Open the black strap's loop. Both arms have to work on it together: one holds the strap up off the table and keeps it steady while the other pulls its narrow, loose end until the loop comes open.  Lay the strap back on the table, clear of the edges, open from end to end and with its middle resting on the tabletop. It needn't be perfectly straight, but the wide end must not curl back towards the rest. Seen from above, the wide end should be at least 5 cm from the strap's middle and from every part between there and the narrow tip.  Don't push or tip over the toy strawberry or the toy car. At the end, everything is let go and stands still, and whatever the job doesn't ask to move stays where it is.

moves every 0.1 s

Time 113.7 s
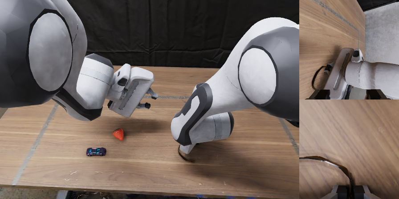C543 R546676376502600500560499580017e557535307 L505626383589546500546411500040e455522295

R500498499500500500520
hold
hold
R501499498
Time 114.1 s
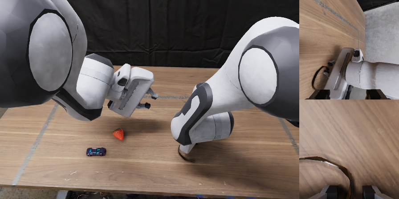C543 R546676376502600500560499580026e557535306 L505626383589546500546411500040e455522295

R501500498
R501500498
R500480498
R500460498
R500438498
R501422496
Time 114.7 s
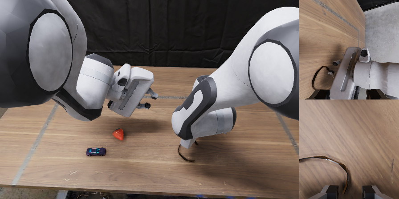C543 R546666377502600501560498580026e558530301 L505626383589546500546411500040e455522295

R501439494
R501461492
R501485491
R501500492497500500500
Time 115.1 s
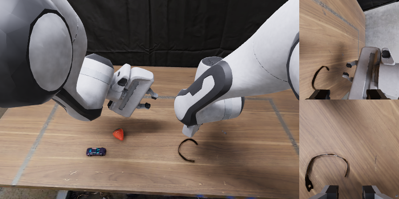C543 R546652377501600502560497580026e561523292 L505626383589546500546411500040e455522295

R501505494497500500500
R501505497
R500503499
R500502501
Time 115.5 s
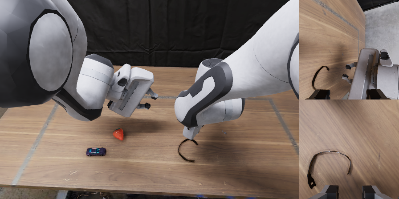C543 R547653375501600500560499580026e561523292 L505626383589546499546411500040e455522295

R500502502
R499501503
R499501503
R499501503
R499500503
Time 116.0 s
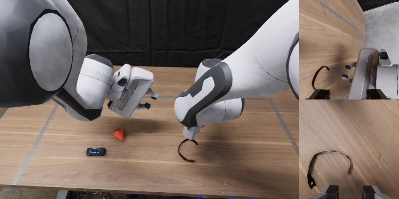C543 R547654375501600500560499580026e561523292 L505626383589546499546411500040e455522295

R499500503
hold
hold
hold
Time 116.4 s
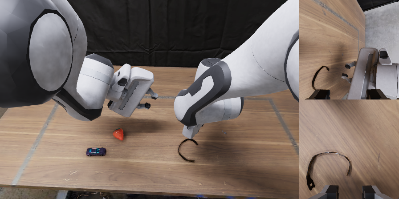C543 R546654376501600500561499579026e560523292 L505626383589546500546411500040e455522295

hold
hold
hold
hold
hold
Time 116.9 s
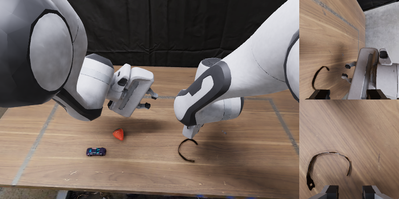C543 R546654376501600500561499579026e560523292 L505626383589546500546411500040e455522295

hold
hold
hold
hold
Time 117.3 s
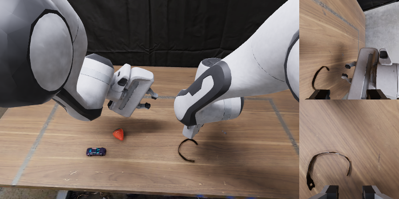C543 R546654376501600500560499580026e561523292 L505626383589546500546411500040e455522295

hold
hold
hold
hold
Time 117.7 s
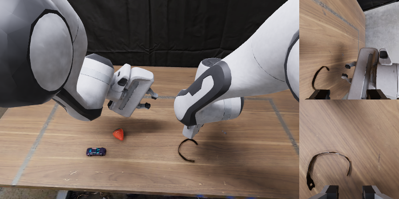C543 R546654376501600500560500580026e561523292 L505626383589546500546411500040e455522295

done
